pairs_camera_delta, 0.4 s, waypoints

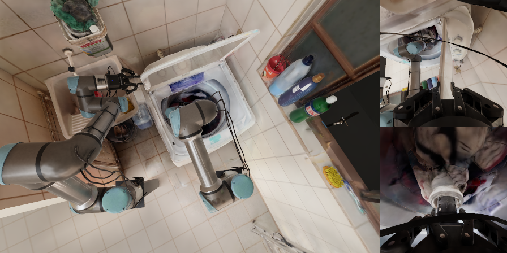R 36 -143 1412, 55 -17 82, -55 -81 20, 70. L -259 -246 920, 87 -19 46, -18 -98 -7, 34. Camera 993, 5 -25 -97

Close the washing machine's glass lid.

R: position x=-23 y=+13 z=-8 rotation rx=-2.6 ry=-4.3 rz=+0.9 grip=+1 | L: position x=+0 y=+0 z=+0 rotation rx=+0.0 ry=+0.1 rz=+0.0 grip=-1
